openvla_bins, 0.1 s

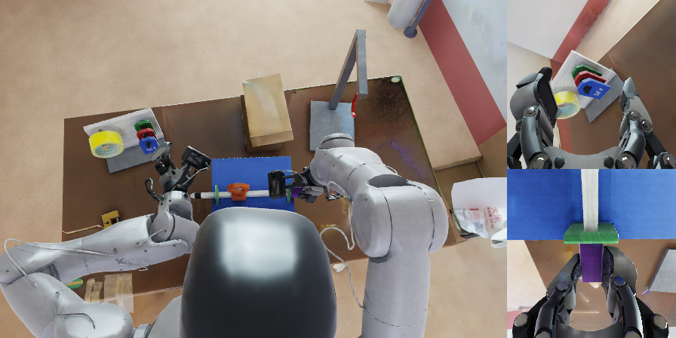R 132 64 1102, -24 35 90, -5 -93 35, 24. L -213 -43 1068, -13 -79 60, 66 38 64, 71. Camera 1224, 1 -35 -93

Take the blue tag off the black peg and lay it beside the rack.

128 128 128 128 128 128 0 122 125 131 132 131 115 153
